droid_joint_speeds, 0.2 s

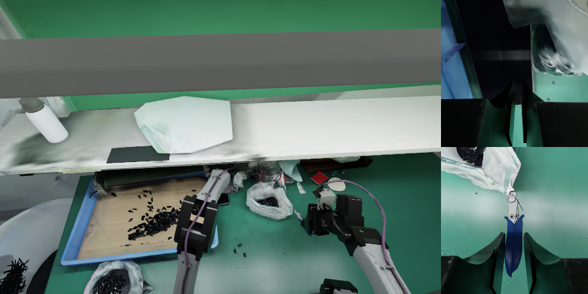R joints -14 52 35 -34 -20 -5, 237 -242 110, 66 19 -73, 5 -98 -21, 23. L joints -26 130 105 -43 -8 -19, 454 38 32, 39 -3 -92, -8 -100 0, 7. Camera -29 120 866, 67 -9 -73, -14 -99 0

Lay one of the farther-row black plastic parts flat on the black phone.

[-0.33, 0.14, -0.13, 0.33, 0.20, -0.08, 1.00, -0.01, -0.02, -0.03, 0.03, 0.00, -0.02, 1.00]
